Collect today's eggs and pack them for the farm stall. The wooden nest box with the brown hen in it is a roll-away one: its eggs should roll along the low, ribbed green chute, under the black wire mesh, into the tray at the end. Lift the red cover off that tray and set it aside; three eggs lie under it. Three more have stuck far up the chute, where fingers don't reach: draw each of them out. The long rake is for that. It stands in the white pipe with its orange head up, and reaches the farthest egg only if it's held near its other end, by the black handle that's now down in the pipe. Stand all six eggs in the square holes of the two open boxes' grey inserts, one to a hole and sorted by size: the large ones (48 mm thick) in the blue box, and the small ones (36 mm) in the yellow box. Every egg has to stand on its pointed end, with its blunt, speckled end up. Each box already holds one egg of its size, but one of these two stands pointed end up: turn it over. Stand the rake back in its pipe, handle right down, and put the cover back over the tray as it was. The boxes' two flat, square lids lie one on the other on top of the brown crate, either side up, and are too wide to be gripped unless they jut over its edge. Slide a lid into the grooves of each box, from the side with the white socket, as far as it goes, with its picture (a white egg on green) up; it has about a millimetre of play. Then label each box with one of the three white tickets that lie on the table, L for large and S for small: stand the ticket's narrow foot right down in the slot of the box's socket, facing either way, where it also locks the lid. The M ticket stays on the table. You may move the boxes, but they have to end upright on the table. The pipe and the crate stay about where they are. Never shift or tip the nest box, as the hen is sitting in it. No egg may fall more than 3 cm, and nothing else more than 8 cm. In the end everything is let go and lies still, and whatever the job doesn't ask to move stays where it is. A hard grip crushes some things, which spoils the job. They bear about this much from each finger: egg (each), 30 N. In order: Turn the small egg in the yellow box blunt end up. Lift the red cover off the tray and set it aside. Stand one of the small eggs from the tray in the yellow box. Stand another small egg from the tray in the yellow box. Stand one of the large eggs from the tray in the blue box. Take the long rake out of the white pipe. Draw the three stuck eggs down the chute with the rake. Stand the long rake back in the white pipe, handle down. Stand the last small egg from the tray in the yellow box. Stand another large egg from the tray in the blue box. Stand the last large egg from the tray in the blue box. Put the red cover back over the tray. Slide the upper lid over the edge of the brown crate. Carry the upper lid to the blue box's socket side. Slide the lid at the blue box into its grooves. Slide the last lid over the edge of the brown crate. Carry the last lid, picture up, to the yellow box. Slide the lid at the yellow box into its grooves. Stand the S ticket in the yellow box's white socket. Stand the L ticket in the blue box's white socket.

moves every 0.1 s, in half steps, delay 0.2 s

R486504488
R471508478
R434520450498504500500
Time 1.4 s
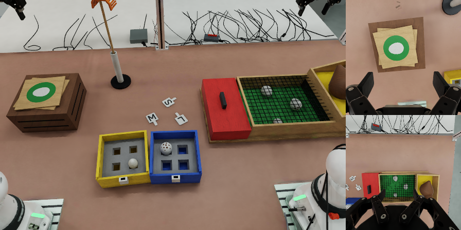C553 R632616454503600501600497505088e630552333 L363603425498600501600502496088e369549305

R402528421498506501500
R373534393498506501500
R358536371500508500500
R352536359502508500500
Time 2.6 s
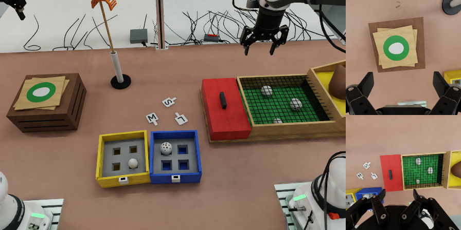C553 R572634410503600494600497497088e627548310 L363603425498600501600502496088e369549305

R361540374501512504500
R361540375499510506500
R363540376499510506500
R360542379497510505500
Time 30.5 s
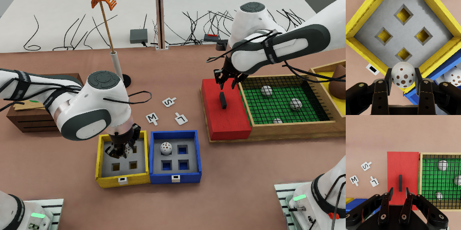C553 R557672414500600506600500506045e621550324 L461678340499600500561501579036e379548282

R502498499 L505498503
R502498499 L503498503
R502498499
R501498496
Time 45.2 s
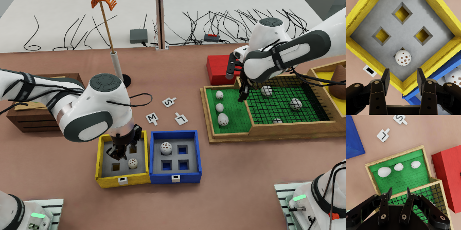C553 R572685413496600503546500589051e621551327 L461681341500600500562500579044e381549284

R429504511496616517500
R429502511495616519500
R436512508496608517500
R443522506496598517500
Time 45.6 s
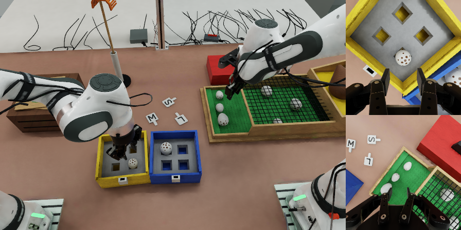C553 R563686415491599507589505546051e619551328 L461681341500600500562500579044e381549284

R460540502495574513500
R473556499495552511500
R487558495496530507500
R494554492497516505500
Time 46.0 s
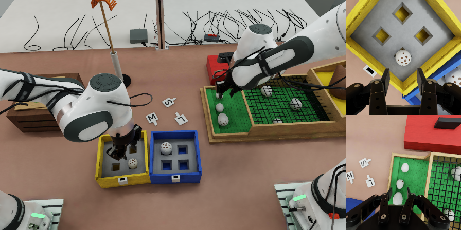C553 R558690416489599511599510511051e616553332 L461681341500600500562500579044e381549284

R496536491497510505500
R494518490497506505500
R494504490497504505500
R494498490497504505500
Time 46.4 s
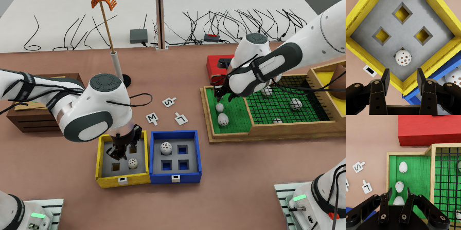C553 R558696416489599511599510507051e613555335 L461681341500600500562500579044e381549284

R494496490
R494496490
R496496493
R501496494
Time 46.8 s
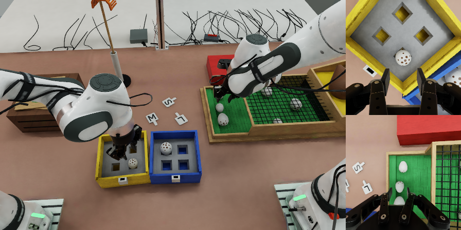C553 R557696415488599510599511505051e613555335 L461681341500600500562500579044e381549284

R505496497
R506496500
R505496497
R503496497
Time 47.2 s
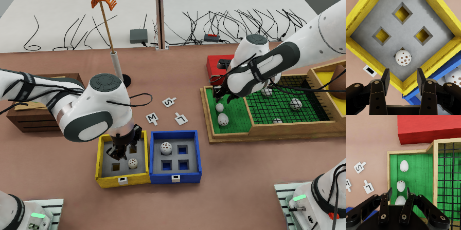C553 R557696415487599509599512505051e613555335 L461681341500600500562500579044e381549284

R501496494
R501496496
R501496496
hold
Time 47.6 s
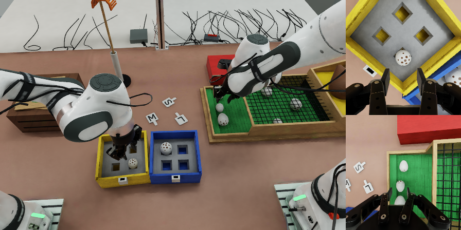C553 R557696415487599509599512505051e613555335 L461681341500600500562500579044e381549284

hold
hold
hold
hold
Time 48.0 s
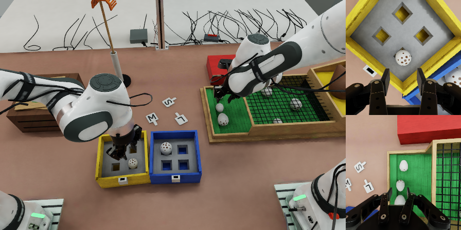C553 R558696415487599509599512505051e613554335 L461681341500600500562500579044e381549284

R498508501
R498514501
R495530503500498498500
R493544504
R489558510
R486570513
R488570515
R487564517
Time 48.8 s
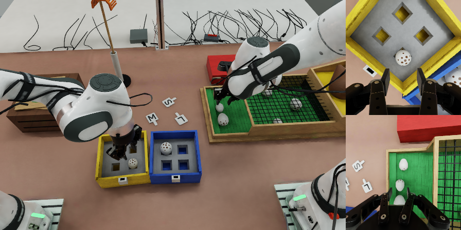C553 R557700414487599509599512506051e612555337 L461681341500600500562500579044e381549284

R487552519
R484540521
R484530521
R484526521
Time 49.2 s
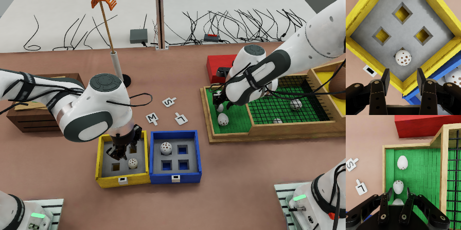C553 R557707413488599509599511506051e609558340 L461681341500600500562500579044e381549284

R486522521
R487520519
R489520520
R489520520
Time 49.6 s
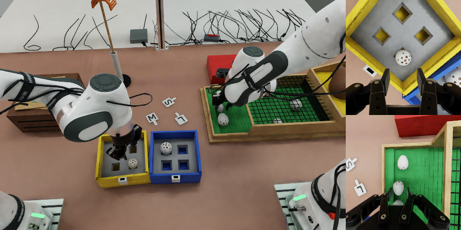C553 R557707414488599509599512506051e608559342 L461681341500600500562500579044e381549284

R489518518
R493516513
R496510507500498500485
R498502501500498500485
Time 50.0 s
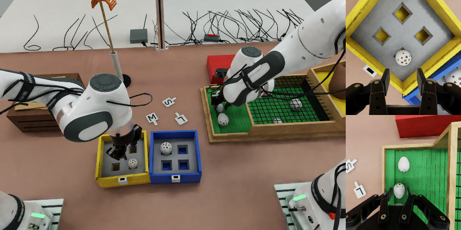C553 R556709416488599510599512506051e607560343 L461681341500600500562500579044e381549284

R500496498500500502486
R505494497
R507496496
R505496495
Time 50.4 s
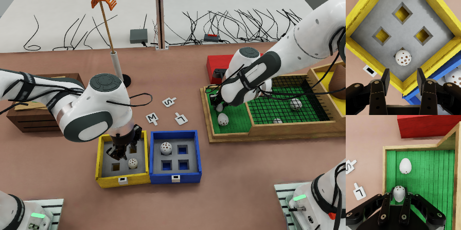C553 R555710417487599509599512506037e606561345 L461681341500600500562500579044e381549284

R502496492
R500496492
R502496492
R503496495
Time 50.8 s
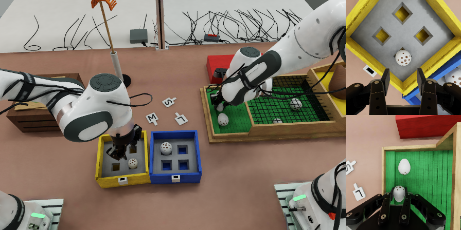C553 R555710417487599509599512506037e606561345 L461681341500600500562500579044e381549284

R503496495
R503494497
R503494497
R503494497
R503482497
R500470498
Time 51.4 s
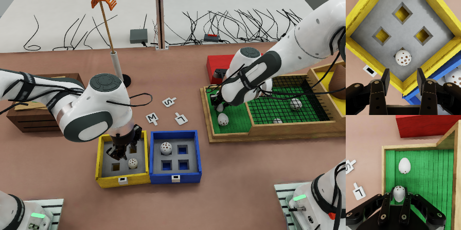C553 R555710416487599509599512506037e607560344 L461681341500600500562500579044e381549284

R500448500
R500430498
R503430497
R505436497
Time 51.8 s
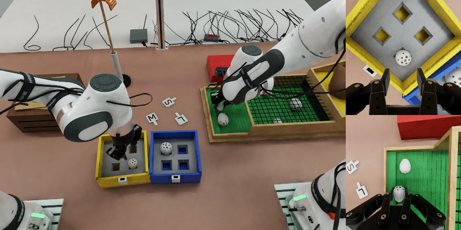C553 R555705416486599510599513506037e608559342 L461681341500600500562500579044e381549284

R509458498
R511480499
R510496501
R508504502
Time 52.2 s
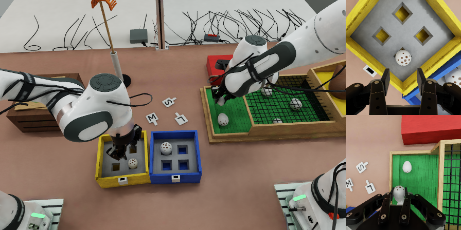C553 R554697416485598509599514507037e612555337 L461681341500600500562500579044e381549284

R507504504
R505502505
R503502505
R499502504
